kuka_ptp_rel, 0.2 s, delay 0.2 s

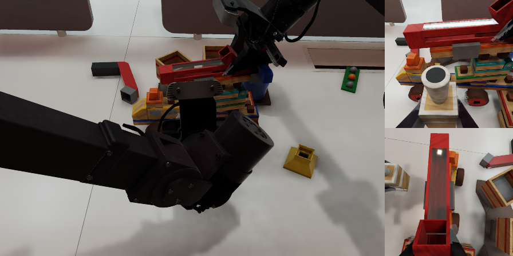R joints 21 133 141 -87 -37 -75, 408 -38 179, -12 62 -78, 99 17 -1, 24. L joints -63 98 53 3 -63 -38, 308 33 133, 93 11 -35, 11 -99 0, 31. Camera -74 40 533, 68 -2 -74, 0 -100 2

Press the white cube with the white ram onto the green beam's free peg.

R: GRIP(0.0)
L: PTP_REL {A1 -0.04, A2 1.54, A3 1.88, A4 -0.40, A5 -0.03, A6 -0.06}
L: GRIP(0.0)
